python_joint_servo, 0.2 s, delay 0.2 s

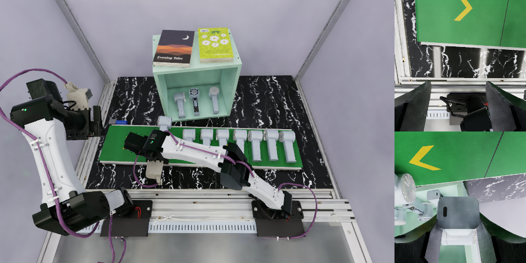R joints 72 139 134 -71 22 -108, 255 174 128, 43 10 -90, 4 99 13, 37. L joints 26 71 87 -83 14 21, 209 382 274, 47 -3 -88, 3 -100 6, 63. Camera -117 8 853, 51 1 -86, 1 -100 -1
right.servo_j([1.258, 2.434, 2.337, -1.231, 0.393, -1.880])
right.gripper.move(0.037)
left.servo_j([0.460, 1.231, 1.524, -1.441, 0.247, 0.369])
left.gripper.move(0.063)

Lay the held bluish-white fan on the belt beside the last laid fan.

right.servo_j([1.258, 2.455, 2.179, -1.177, 0.432, -1.879])
right.gripper.move(0.000)
left.servo_j([0.461, 1.208, 1.507, -1.414, 0.226, 0.416])
left.gripper.move(0.064)
